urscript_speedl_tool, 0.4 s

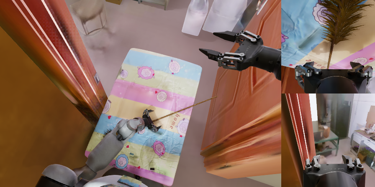R 179 463 332, -69 40 60, 65 0 76, 63. L 104 1283 350, 60 71 37, -45 -9 89, 102. Camera 1329, 0 93 37, 100 0 0

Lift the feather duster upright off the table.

speedl(in_tool([0.000, 0.000, 0.000, 0.00, 0.00, 0.00]), a=5) # right
rq_move(98) # right
speedl(in_tool([0.083, -0.011, 0.021, 0.32, 0.13, 0.02]), a=5) # left
rq_move(0) # left
